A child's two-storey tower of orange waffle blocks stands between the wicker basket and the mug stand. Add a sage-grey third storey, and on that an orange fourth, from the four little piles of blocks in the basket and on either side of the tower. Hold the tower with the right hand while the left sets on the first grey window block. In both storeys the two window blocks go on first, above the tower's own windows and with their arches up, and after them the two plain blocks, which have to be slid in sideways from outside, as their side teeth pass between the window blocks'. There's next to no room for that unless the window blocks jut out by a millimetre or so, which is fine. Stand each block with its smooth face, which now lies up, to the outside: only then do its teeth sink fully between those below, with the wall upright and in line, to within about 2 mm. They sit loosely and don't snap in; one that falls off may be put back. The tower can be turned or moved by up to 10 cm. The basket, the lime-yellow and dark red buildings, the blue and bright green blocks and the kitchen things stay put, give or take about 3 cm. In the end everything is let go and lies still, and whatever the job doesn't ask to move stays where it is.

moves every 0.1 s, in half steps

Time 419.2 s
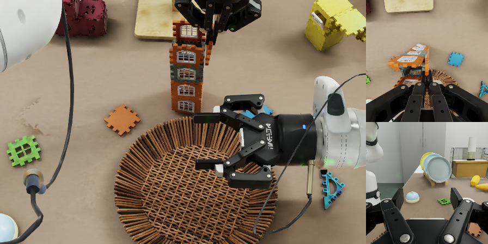C560 R498668346400499498498500600072e588581268 L507669391491600502599510491006e429600304

hold
hold
hold
hold
hold
L503500503
L503500503
hold
L503500503
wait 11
L500502500
L497502500
hold
L497502500
L494502501
L494502501
L494500501
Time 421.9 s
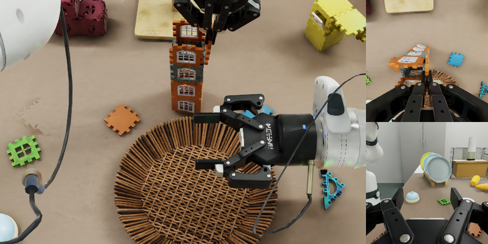C560 R498668346400499498498500600072e588581268 L507670391491600502599509491006e428600304

L496500499
L497500497
hold
L497500497
L497498497
L497498497
L497498497
L497498497
L497498497
hold
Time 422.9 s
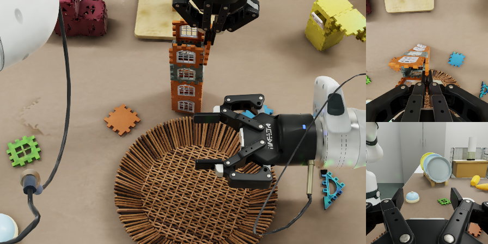C560 R498668346400499498498500600072e588581268 L506670391491600502599509491006e428599304

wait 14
L500500503
L499500502
hold
L497500503
hold
hold
hold
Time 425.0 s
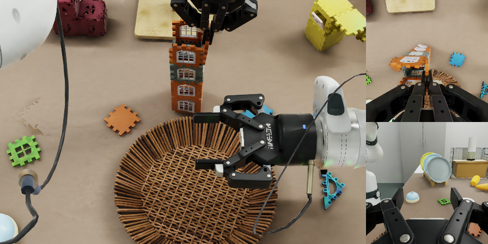C560 R498668346400499498498500600072e588581268 L505670391491600502599509491006e428599304

hold
hold
L498500499
L497500500
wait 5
L497500497500500497494
L496500499499500494494
L494500498498500493494
L493500499499500492494
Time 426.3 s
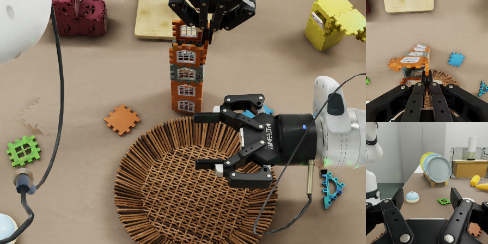C560 R498668346400499499499500600072e588581268 L505670391494600501599506491006e427598304

L494500498
L497500497
L499500494
L499500494
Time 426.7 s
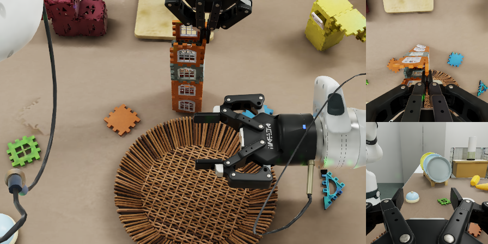C560 R498668346400499499499500600072e588581268 L505670392496600501600504491006e425597303

L501500496
L501500496
hold
hold
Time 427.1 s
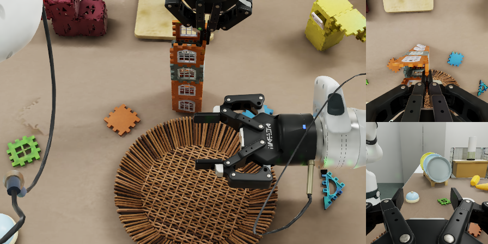C560 R498668346400499499499500600072e588581268 L505670391496600501599504491006e425597303

hold
hold
hold
hold
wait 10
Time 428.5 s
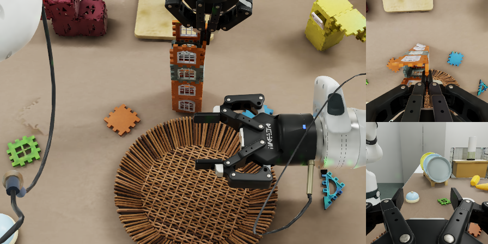C560 R498668346400499499499500600072e588581268 L505670391496600501599504491006e425597303

R508500499500500500516
R516500500500500500516
R538500501500500497515
R562500500
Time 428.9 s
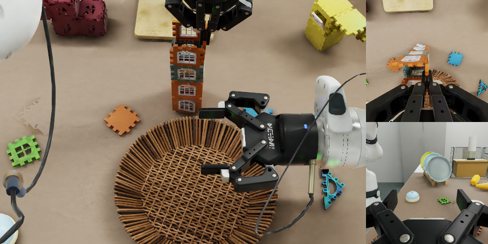C560 R500669346400501498498499600087e588581267 L505670391496600501599504491006e425597303

R589500506499504494500
R602496509499506494500
R581492503
R571490518498504496500
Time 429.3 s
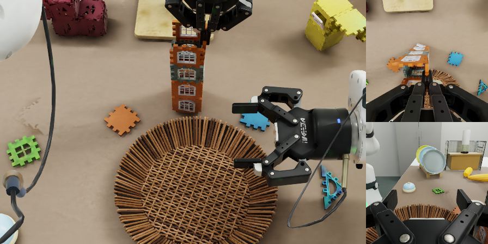C560 R512670349400506502502499600087e590581265 L505670391496600501599504491006e425597303

R564494533499502494500
R551494532
R541498557499502494500
R528504576498502493500
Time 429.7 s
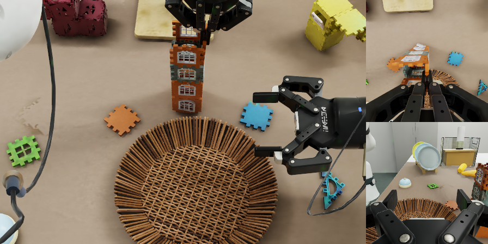C560 R519669354401510505504499600087e591581264 L505670391496600501599504491006e425597303

R519510583498502490500
R512514596498502493500
R505520603498502493500
R503522599497500495500
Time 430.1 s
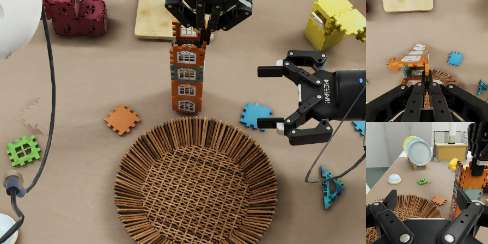C560 R521668366401515508508499600087e592581269 L505670391496600501599504491006e425597303

R498526602
R495528606497498497500
R493528599
R492530597
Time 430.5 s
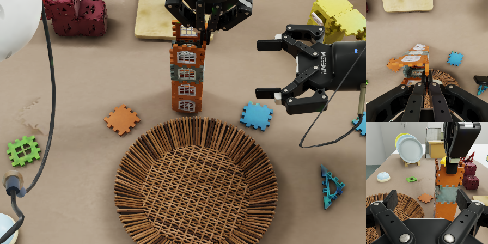C560 R521669379402517509509499600087e594584279 L505670391496600501599504491006e425597303

R490530593
R486530577
R481530560
R468532538
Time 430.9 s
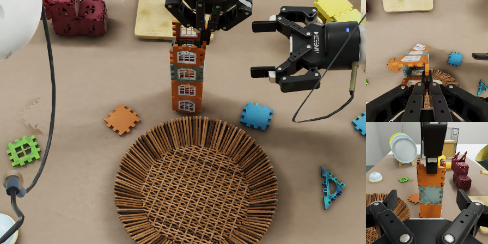C560 R520670388402517509509499600087e595587287 L505670391496600501599504491006e425597303

R455532525
R463528516
R462526515
R464522515
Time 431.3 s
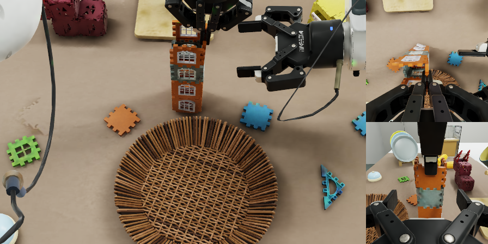C560 R514672389402518507507499600087e594589289 L505670391496600501599504491006e425597303

R466522516
R470520517
R473520517
R475520518
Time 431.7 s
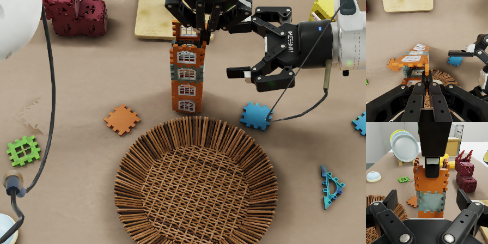C560 R510673389402519506506499600087e593589290 L505670391496600501599504491006e425597303

R477520518
R477520518
R480520517
R480520517
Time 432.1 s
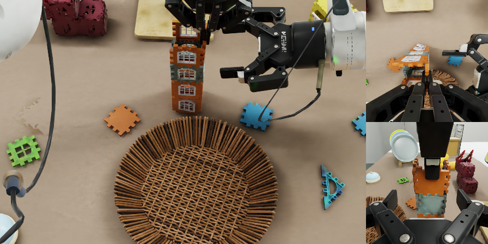C560 R508673389402519506506499600087e592590291 L505670391496600501599504491006e425597303

R486518517
R489518517
R493518515
R493518515
R493518515
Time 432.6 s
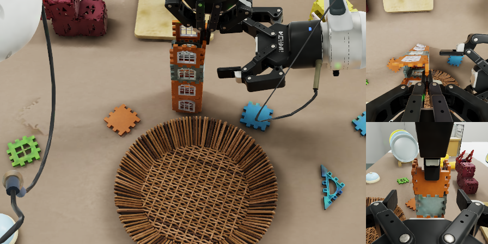C560 R507673390402519506506499600087e592590292 L505670391496600501600504491006e425597303

R493516515
R494516513
R497512510
R499506507
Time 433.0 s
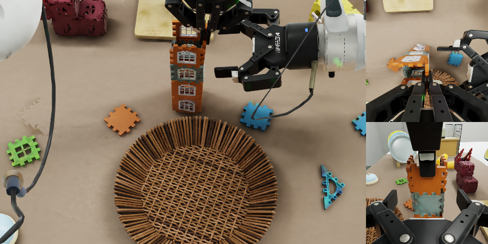C560 R506676391402517507507501600087e592591294 L505670391496600501599504491006e425597303

R500502503
hold
R503496497
R504496495
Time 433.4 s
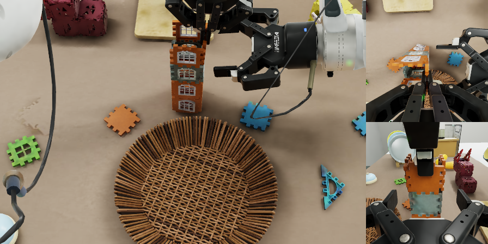C560 R506676392402517507507500600087e592592295 L505670391496600501600504491006e425597303

R504496495
R504498495
R502498494
R501498496
R497498495
R494498495
R491498495
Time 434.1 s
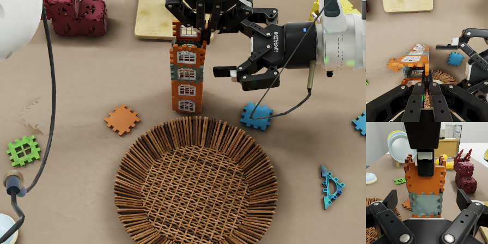C560 R506676392402517507507500600087e592592295 L505670391496600501600504491006e425597303

R487500497
R486500498
R484502500
R483504502
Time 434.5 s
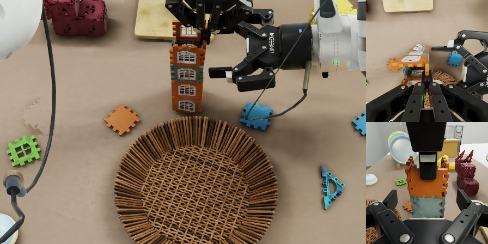C560 R504676391402516506507500600087e591592295 L505670391496600501600504491006e425597303

R485504503
R485504503
R486504504
R488504505
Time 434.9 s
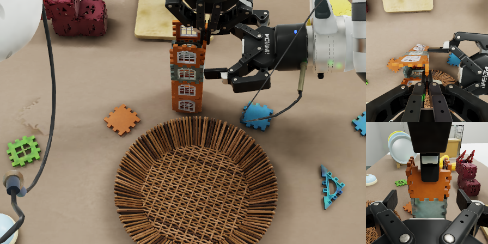C560 R502676391402517507507500600087e591592295 L505670391496600501600504491006e425597303

R491504505
R492504506
R495504506
R496504507
R496504507
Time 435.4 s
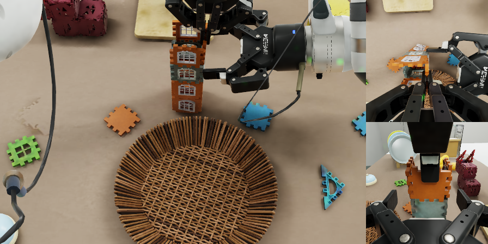C560 R502676391402517507507500600087e590592295 L505670391496600501600504491006e425597303

R495502506
R496502505
R497502503
R500504503
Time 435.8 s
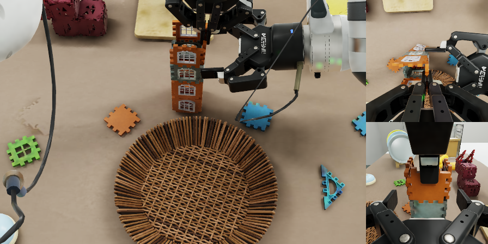C560 R501676391402517507507500600087e590592295 L505670391496600501600504491006e425597303

R500504503
hold
hold
hold
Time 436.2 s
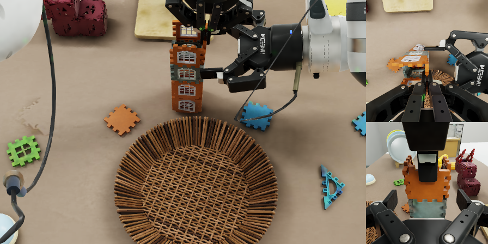C560 R501677392402517507507500600087e590592296 L505670391496600501599504491006e425597303

R503496500
R503496500
hold
hold
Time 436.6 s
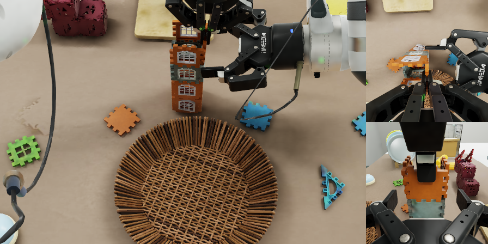C560 R501676392402517507507500600087e590592296 L505670391496600501599504491006e425597303

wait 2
R500500497
R498500496
R497500497
R494500498
R490500499
R487502500
R483502502
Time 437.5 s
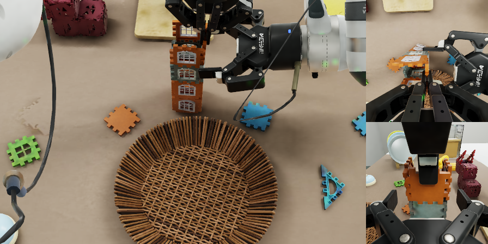C560 R500676391402517507507500600087e590592296 L505670391496600501599504491006e425597303

R482504503
R481506505
R481508505
R481508505501502498490
